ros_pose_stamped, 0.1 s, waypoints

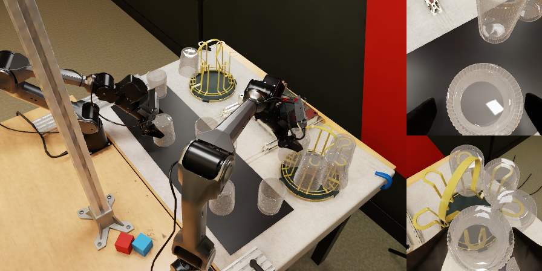R 419 -221 200, 52 -46 -72, -65 -76 2, 68. L 196 175 77, 55 -34 -76, -53 -85 -1, 99. Camera -220 -611 969, 41 54 -74, 79 -61 0
right_pose: {position: {x: 0.4187, y: -0.2208, z: 0.1995}, orientation: {x: 0.870, y: -0.320, z: 0.347, w: 0.138}}
right_gripper: {position: 0.0678}
left_pose: {position: {x: 0.1959, y: 0.1746, z: 0.0767}, orientation: {x: 0.902, y: -0.262, z: 0.331, w: 0.090}}
left_gripper: {position: 0.0995}

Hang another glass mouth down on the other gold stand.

right_pose: {position: {x: 0.4220, y: -0.2185, z: 0.1596}, orientation: {x: 0.873, y: -0.321, z: 0.344, w: 0.130}}
right_gripper: {position: 0.0265}
left_pose: {position: {x: 0.1972, y: 0.1711, z: 0.0771}, orientation: {x: 0.900, y: -0.264, z: 0.333, w: 0.097}}
left_gripper: {position: 0.0582}
